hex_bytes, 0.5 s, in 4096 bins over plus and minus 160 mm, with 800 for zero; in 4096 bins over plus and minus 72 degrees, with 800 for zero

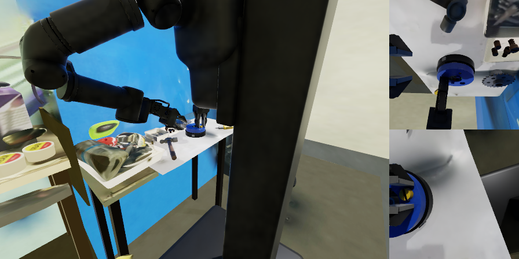R 36 328 963, 0 100 0, -85 0 -53, 28. L -60 275 815, 56 57 60, 39 -82 42, 29. Camera 393, 0 35 94, 100 0 0

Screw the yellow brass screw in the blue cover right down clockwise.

80D7F97D57FE803569B9C800800800800800800B73
